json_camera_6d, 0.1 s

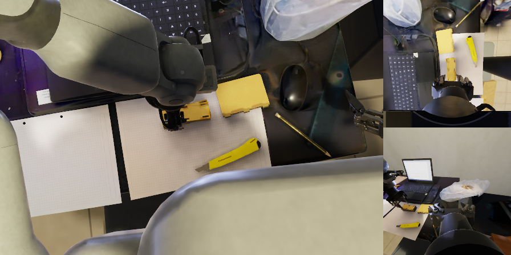R 318 -78 905, -32 -64 70, 93 -36 9, 89. L -36 -31 1042, 0 17 99, 14 98 -17, 49. Camera 1071, 0 -17 -99
{"right": {"position": [0.318, -0.078, 0.905], "rotation": [-0.195, -0.679, -0.708, 0.928, -0.361, 0.092], "gripper": 0.089}, "left": {"position": [-0.036, -0.031, 1.042], "rotation": [0.991, -0.134, 0.023, 0.136, 0.977, -0.166], "gripper": 0.049}}

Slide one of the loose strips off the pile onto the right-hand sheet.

{"right": {"position": [0.318, -0.078, 0.905], "rotation": [-0.195, -0.679, -0.708, 0.928, -0.361, 0.092], "gripper": 0.089}, "left": {"position": [-0.036, -0.032, 1.045], "rotation": [0.991, -0.133, 0.024, 0.135, 0.977, -0.165], "gripper": 0.050}}
